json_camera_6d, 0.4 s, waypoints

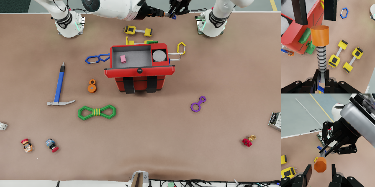R 75 -358 741, 64 -25 73, 76 36 -55, 44. L 150 -393 820, -36 30 88, -48 -87 11, 16. Camera 1039, -2 -33 -94
{"right": {"position": [0.075, -0.358, 0.741], "rotation": [0.127, -0.900, -0.417, 0.756, 0.360, -0.547], "gripper": 0.044}, "left": {"position": [0.150, -0.393, 0.820], "rotation": [-0.803, 0.381, -0.459, -0.476, -0.873, 0.107], "gripper": 0.016}}

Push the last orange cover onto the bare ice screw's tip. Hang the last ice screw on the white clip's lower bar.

{"right": {"position": [0.041, -0.342, 0.728], "rotation": [0.520, -0.649, -0.555, 0.610, 0.737, -0.291], "gripper": 0.058}, "left": {"position": [0.176, -0.399, 0.854], "rotation": [-0.661, 0.722, -0.206, -0.701, -0.691, -0.175], "gripper": 0.000}}
